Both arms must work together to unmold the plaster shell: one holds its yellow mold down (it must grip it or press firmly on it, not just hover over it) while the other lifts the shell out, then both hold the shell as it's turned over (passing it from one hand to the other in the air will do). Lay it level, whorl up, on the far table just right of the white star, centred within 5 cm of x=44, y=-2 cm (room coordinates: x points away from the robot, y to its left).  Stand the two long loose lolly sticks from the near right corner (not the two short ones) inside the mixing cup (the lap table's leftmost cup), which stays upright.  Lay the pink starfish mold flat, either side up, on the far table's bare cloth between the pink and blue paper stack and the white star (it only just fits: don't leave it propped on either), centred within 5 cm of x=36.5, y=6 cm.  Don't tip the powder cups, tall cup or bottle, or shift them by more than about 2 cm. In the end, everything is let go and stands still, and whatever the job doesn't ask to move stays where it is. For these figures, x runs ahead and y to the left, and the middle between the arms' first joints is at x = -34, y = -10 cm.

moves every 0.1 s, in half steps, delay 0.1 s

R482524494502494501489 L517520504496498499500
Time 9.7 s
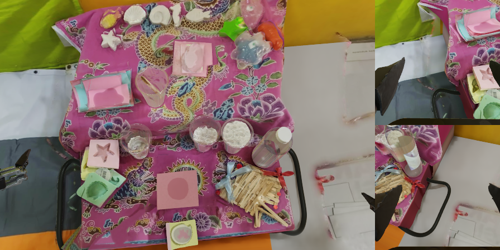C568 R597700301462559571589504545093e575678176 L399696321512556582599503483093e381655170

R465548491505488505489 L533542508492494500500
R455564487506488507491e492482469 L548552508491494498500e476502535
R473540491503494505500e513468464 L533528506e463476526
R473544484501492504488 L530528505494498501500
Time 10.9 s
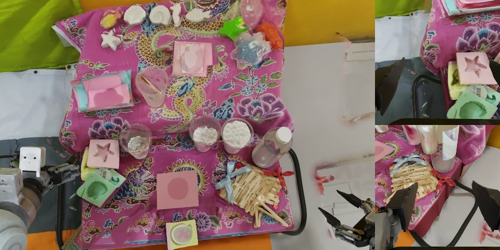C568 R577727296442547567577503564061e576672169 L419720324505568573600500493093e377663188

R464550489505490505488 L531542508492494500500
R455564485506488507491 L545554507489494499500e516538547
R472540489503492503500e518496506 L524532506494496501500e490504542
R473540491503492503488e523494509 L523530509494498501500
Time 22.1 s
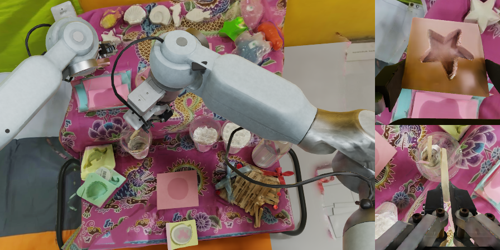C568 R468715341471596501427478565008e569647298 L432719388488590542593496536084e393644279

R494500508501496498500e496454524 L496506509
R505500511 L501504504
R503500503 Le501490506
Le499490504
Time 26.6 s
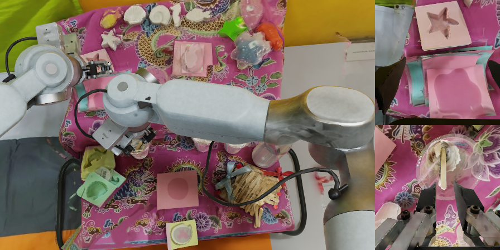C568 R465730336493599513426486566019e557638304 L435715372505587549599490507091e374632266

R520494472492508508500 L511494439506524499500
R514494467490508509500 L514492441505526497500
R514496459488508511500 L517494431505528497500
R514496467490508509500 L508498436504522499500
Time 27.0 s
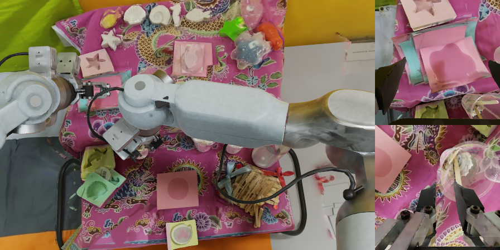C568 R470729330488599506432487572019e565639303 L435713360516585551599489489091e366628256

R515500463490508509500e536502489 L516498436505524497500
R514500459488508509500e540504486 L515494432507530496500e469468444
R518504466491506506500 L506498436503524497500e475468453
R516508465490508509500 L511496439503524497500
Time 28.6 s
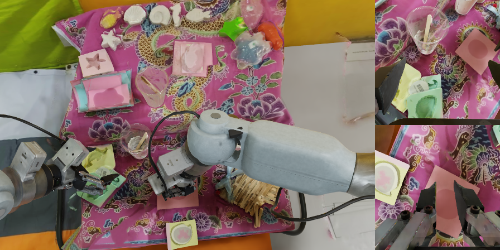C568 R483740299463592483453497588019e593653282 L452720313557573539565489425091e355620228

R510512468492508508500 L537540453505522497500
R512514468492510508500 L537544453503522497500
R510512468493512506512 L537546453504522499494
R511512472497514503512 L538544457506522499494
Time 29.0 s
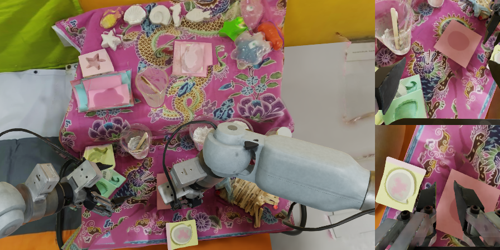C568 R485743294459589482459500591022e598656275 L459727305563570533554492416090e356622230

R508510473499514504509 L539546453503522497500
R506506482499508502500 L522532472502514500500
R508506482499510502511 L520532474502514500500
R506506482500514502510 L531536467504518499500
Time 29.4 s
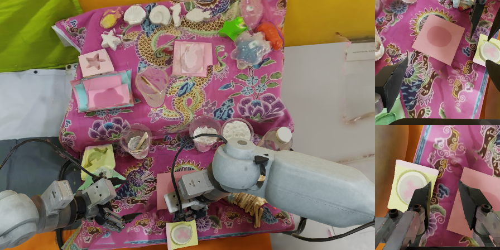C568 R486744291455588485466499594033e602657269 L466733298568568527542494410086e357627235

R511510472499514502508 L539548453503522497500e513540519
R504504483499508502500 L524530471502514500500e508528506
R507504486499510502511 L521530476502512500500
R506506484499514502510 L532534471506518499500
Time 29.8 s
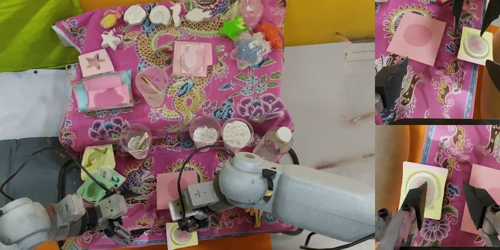C568 R488746287453588489474499597043e605658264 L472740291572567520531496405086e360632238

R510510475499514502508 L537544458505522497500
R504506483499508502500 L520532472502514500500
R505504486499506502511 L513526480502510500494
R504502493500508502510 L518524481504510499494
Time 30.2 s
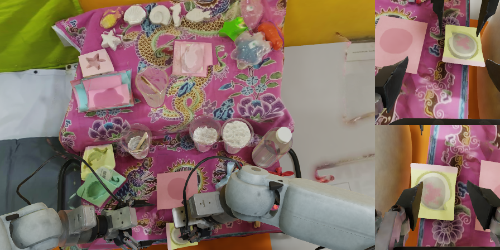C568 R489748283451587491481499598052e608659259 L478746285575565513519498402085e362637242

R505504488500508500508 L519526477502510500495
R502502491498506500500 L512520484502508500500
R502502493 L510516489502506500500
R503502497500504502500 L506514490500506502500
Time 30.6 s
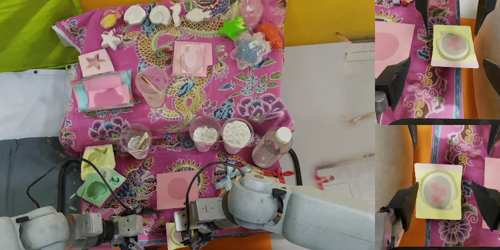C568 R490749281451587492485500599060e609659256 L481749281576564510513499401081e364640244

R501500498 L506512492
R501500496500504500500 L505510495500504500500
L505510495
R501500496e503492505 L503512495502504500500
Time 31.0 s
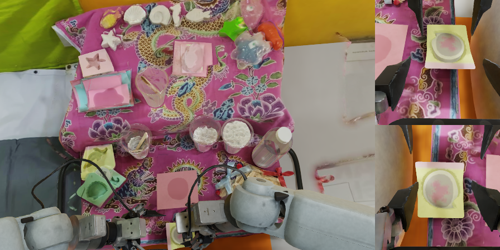C568 R490749280451587494487499599060e610659255 L483751279576564507510499401081e365641245

R501500498499502502500e505490505 L505510495
L501508498
L501506498
hold
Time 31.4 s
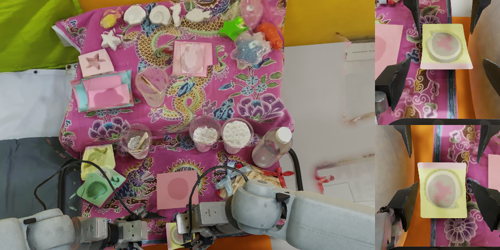C568 R490749280450586494488500599060e610658256 L484752278577564507509500400081e366642246

hold
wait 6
R500506500 L502510500
R500512500 L504520499
R501514498 L503522497
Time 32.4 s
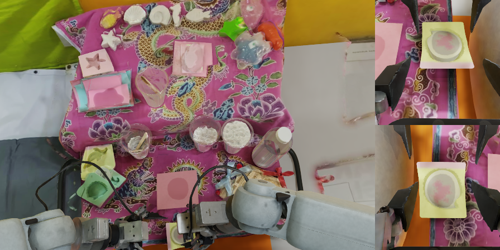C568 R491750280450586494488500599060e610658255 L484754278577564507509500400081e366643246

R499510496 L502516500
R499508496500502500500 L502512500
R498508499 L502510501
R499508496 L502510501
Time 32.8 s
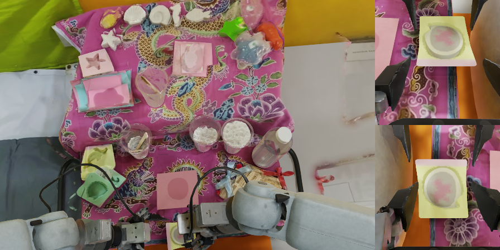C568 R491752280450586494489500599060e610659255 L485757278577564507509500400081e368645247

R498508499 L502510501
R500508498e498496509 L504510501
R500508498e499494511 L502508500
R500504500 L500504500500502500494
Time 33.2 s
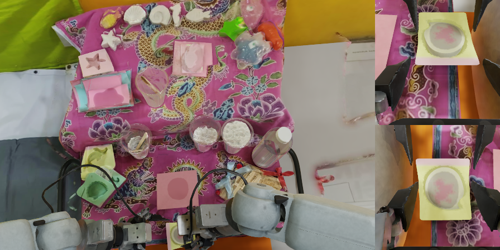C568 R491753279450586494489500599060e610659256 L485759278577564507509500400081e369646248

L500500500500502500494
L502498500500500500488
L500498502500500500488
L500498502500500500488
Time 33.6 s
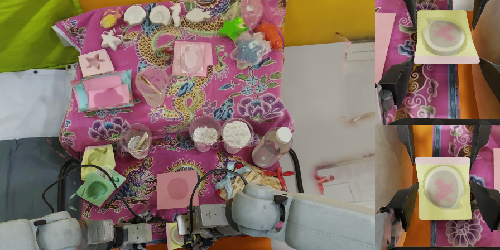C568 R491753280450586495489500599060e610659256 L485759278576564507509500400068e369646248

L502498501500500500488
L502496501500500500488
L502496501500500500488
L502496501500500500488
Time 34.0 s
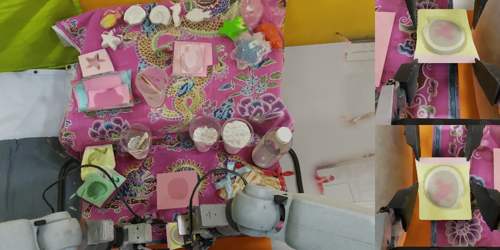C568 R491753280450586494489500599060e610659256 L485760278576565506508500400058e369646248

L502496501500500500494
L502496501500500498494
L502496501500500498494
L500496502500500500504
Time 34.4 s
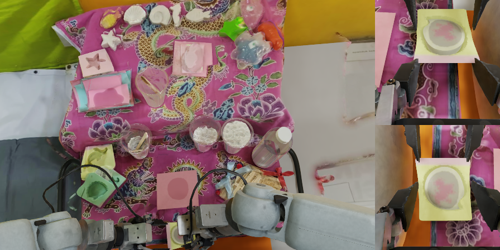C568 R491753280450586494489500599060e610659256 L485759278576565507509500400058e369646248

hold
L502496500
L502496500
L502496500
L502496501
L502496501
L502496501
hold
L502496501
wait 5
R500508500
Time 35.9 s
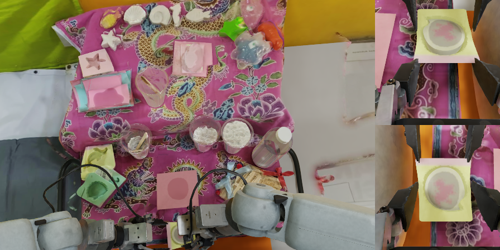C568 R491753280450586494489500599060e610659256 L485759278576565506508500400058e369646248

R500514500502498500500
R502512500
R501510498
R500512500
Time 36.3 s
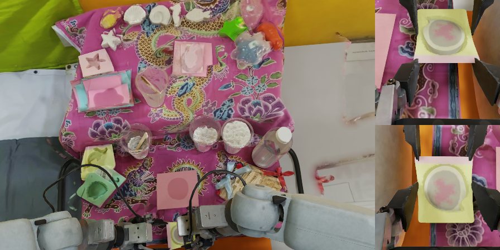C568 R491755280450586495488499599060e609659256 L485759278576565506508500400058e369646248

R500514500
R502512500
R502510500
R500506498500500500494e498496509
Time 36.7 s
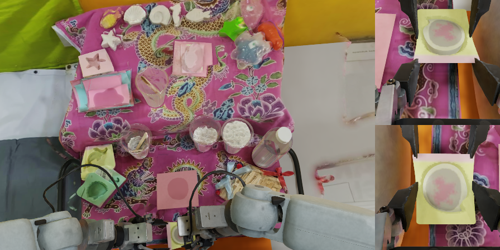C568 R491758280450586495488499599059e609660257 L485759278576565506508500400058e369646248

R500504498500500500494e499496511
R500500500500498500488
R500500500500498500488
R500500500500500500494
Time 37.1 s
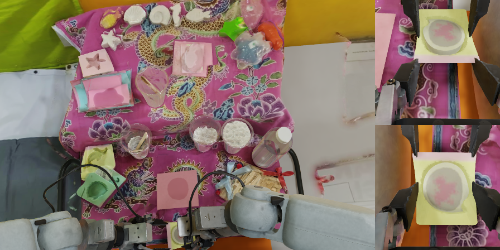C568 R491758280450586494488499599058e609659258 L485759278576565506509500400058e369646248

R500500500500500500494
R500500500500500500494
R500500500500500500504
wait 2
R500500500500500500514
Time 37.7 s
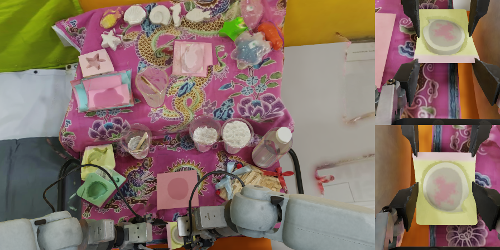C568 R491758280450586494488499599058e609659258 L485759278576565506509500400058e369646248

R500498500
R500492500
R500488500500500500493
R500490500500500500488
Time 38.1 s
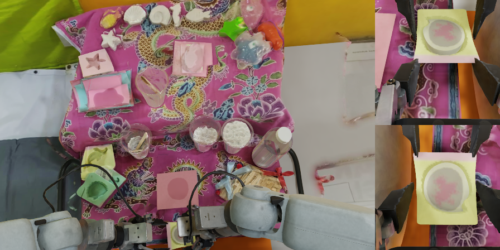C568 R491757279450587494488500599068e609659258 L485759278576565506508500400058e369646248

R500494502500500500488
R500498502500500500491
R500498502500500500494
hold
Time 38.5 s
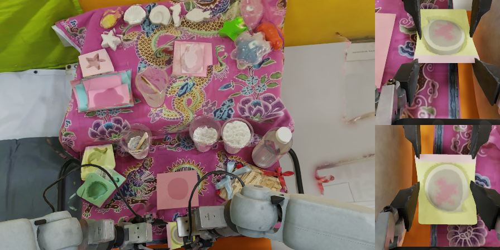C568 R491757279450587494488500599055e609659258 L485759278576565506508500400058e369646248

hold
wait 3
R500502502
R500508502
R500510500
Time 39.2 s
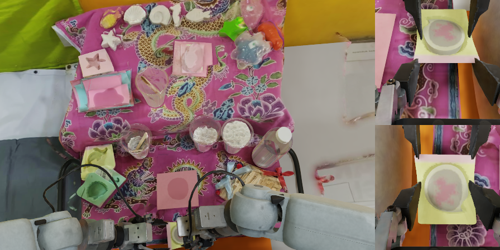C568 R491757280450587494488500599054e609659258 L485759278576565506508500400058e369646248

R500506498500500500494
R500502498500500500494e500496506
R500504498500500500488e500496506
R501504496500500500488
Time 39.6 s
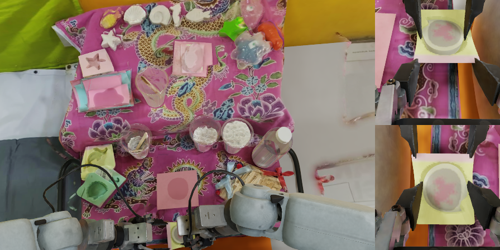C568 R491757280450586494488500599049e609659258 L485759278576565506508500400058e369646248

R501504496500500500488
R501502498500500500494
R501502498500500500494
R501502498500500500494
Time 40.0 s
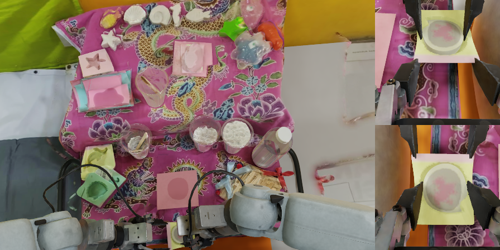C568 R491757280450586495488499599049e609658259 L485759278576565506508500400058e369646248

R501502498500500500504
R501502498
R501502496
R501502496
R501502496
R501502498
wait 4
R501494498
R501486498
R502476500
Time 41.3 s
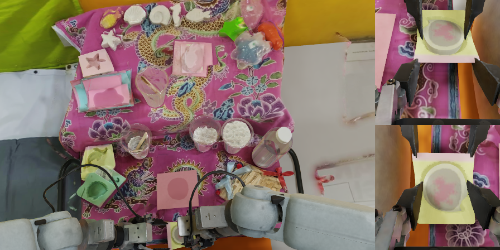C568 R491757279450587494488500599049e609658258 L485759278576564506508500400058e369646248

R501468504
R500460506500500508500
R498454507500500516500
R500452508498500523500
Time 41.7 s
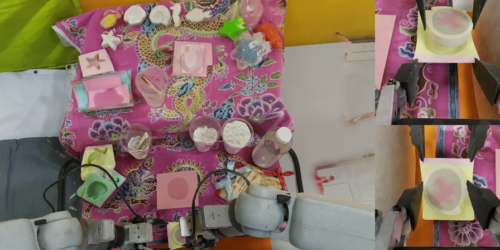C568 R492750279446584494488500599049e613654257 L485759278576564506508500400058e369646248

R501450504497500528500
R501460512500502525500 L498502500500500500522
R498472515501504520500 L498502500500500500522
R492474517501504520500 L498500500500500500518
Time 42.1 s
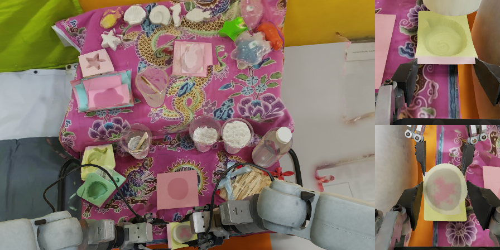C568 R491741279430571493488499599049e618649252 L485759278576565506508500400075e369646248

R495476520501504518500 L500500498500500500507
R497476519499504519500 L491476498492496494500
R495476520499504521500 L483450498482492488500
R497478519501504520500 L481446507476488486500
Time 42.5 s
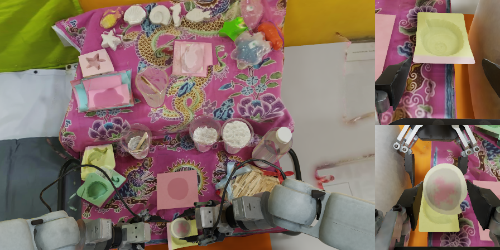C568 R489737282421561493490498600049e620648249 L483755277578562504511493401079e367645247

R496476517501504518500 L490452511473486482500
R496476517501504518500 L493462512472486480500
R495474520501504520500 L489470515473486482500
R496476517501504520500 L489472515471486483500
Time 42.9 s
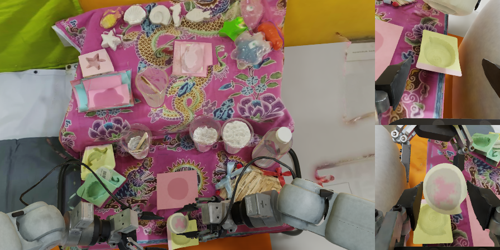C568 R488732284413549495493497600049e620648248 L482746279586551501518471406079e365642244

R496478517501504518500 L491472513471484483500e497508482
R496478517499504519500 L489474513471484483500e497510480
R494474518499504521500 L488472511469484483500
R494476518501504520500e495518487 L489472515469486483500
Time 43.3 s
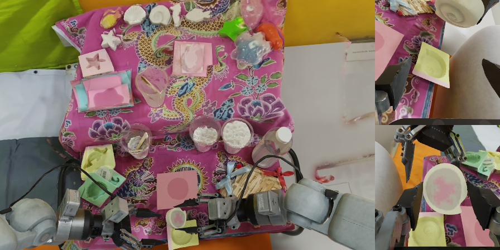C568 R487727286407536497496497600049e620649246 L481739281592539500523448418079e365643242

R494476516501504520500e493520487 L491472515471486483500
R494474518499504521500 L491474513471484483500
R494476518501504520500 L492472510471484483500
R494476518501504520500 L490472511469486483500
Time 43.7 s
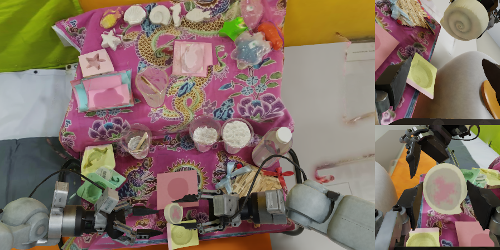C568 R486722289403522499498497600049e619652245 L480732284596527503522428434079e365644240

R494476516499504521500 L490472511468486481500
R494476518501504518500 L491472513471486483500
R494476518501504518500 L490474511471486483500
R492474518501504520500e481536482 L491470513470484481500e496508476
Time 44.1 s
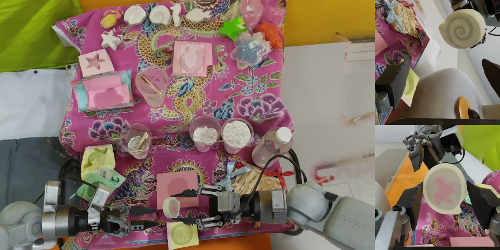C568 R485716291400507501501497600049e616657244 L478724287599513510516411457079e364645238

R492476517501504520500e478542477 L492472510469484483500e495508474
R494474518499504521500 L492470510469486483500
R497474519499504521500 L494466510470486481500
R495474520501504520500 L496466509470486481500
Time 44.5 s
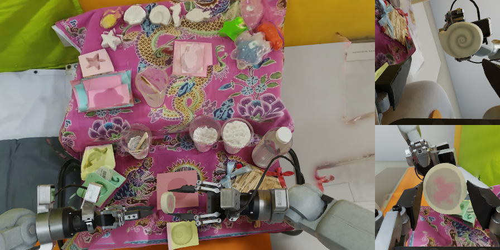C568 R484711293400492504504498600049e612664240 L477718290598504519508402479079e363645234

R494476516501504520500e470544473 L496468507470486481500
R494476516501504520500e464550464 L496466509470486481500
R495474522499506521500 L496466507470486481500
R498484517499504513500 L497474505478488485500
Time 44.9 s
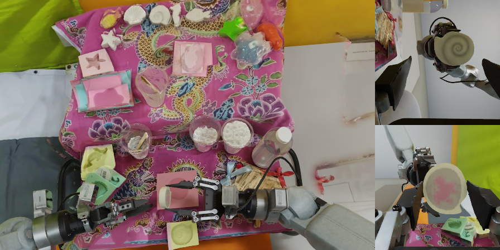C568 R483707295402479505506499600049e607670237 L475712292596497528497400499079e363645232

R501494510e481522476 L500484500485494491500
R501496506e483524467 L500490500488496495500
R500496508 L499490502490496494500e498502486
R500496506 L499490502490496494500e498502486
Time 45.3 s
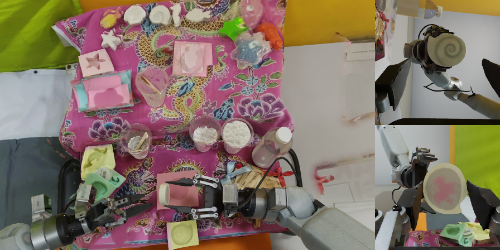C568 R483707296403478506506500600049e604674233 L475710293595494532492401507079e362644230

R499496504e486516477 L499490502490494494500
R499496504e480522470 L500492500495496495500
R500494508 L501496498
R501494506
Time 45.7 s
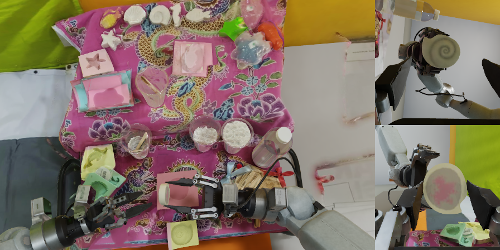C568 R483707296403478506506500600049e602676230 L475709293594493535489401511079e362644229

R499496504
R499498502
R499496504
R499496504
R499496504
R499496504
R499496504
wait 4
L516502504498500499494
L529502507495500497494
L531502507495500497492
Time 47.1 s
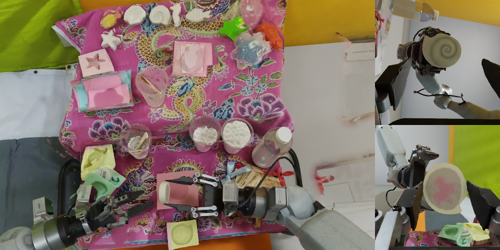C568 R483706296403477506506499600049e602676230 L478708294593492535487402513076e362645229

L522502505498498499495
L518502506
L516502504
L514500507
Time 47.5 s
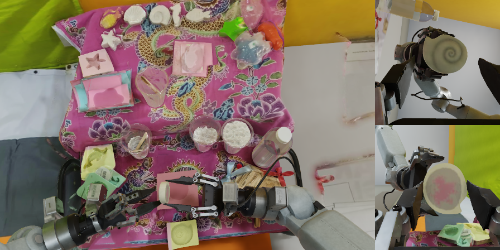C568 R483706296403477506506499600049e602676230 L482709295593492536486402514072e364648231

L514500507
L514498507
L512498505
L505498503500500500494
